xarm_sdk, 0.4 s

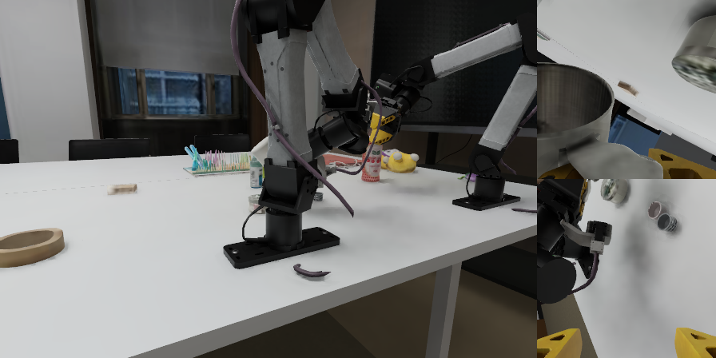R 188 -79 181, -9 82 -56, 48 -46 -75, 50. L 197 214 111, 72 48 -50, -69 54 -48, 16. Camera -404 538 219, 88 -43 -21, -44 -90 0
right.set_servo_cartesian([187.5, -79.1, 181.4, -127.1, -20.6, 21.0])
right.set_gripper_position(456)
left.set_servo_cartesian([196.6, 213.8, 111.3, -136.4, 46.0, -93.6])
left.set_gripper_position(144)

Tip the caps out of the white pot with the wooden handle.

right.set_servo_cartesian([187.6, -78.9, 181.4, -127.1, -20.8, 21.0])
right.set_gripper_position(450)
left.set_servo_cartesian([216.4, 233.5, 133.1, -123.6, 33.5, -76.4])
left.set_gripper_position(8)
